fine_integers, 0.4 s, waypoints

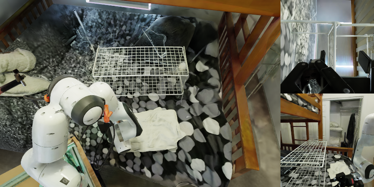R 376 317 181, 21 98 2, -1 -1 100, 61. Camera 203 -330 1146, 31 50 -81, 85 -53 0
37627,31690,18078,2161,20848,21189,6115

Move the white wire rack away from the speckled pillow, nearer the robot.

38432,38288,16870,2086,21326,21069,6067
